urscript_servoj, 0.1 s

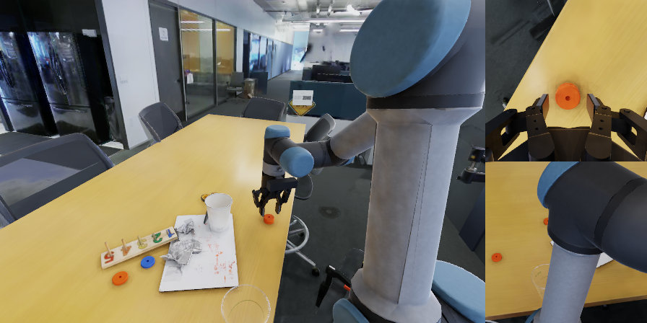R joints -212 -78 122 -134 -90 180, 471 -134 51, -1 0 -100, 52 85 0, 48. Camera 105 448 555, 59 -69 -42, -75 -66 3
servoj([-3.6947, -1.3561, 2.1221, -2.3314, -1.5729, 3.1348])
rq_move(110)

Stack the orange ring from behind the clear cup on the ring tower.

servoj([-3.6948, -1.3684, 2.1165, -2.3176, -1.5729, 3.1346])
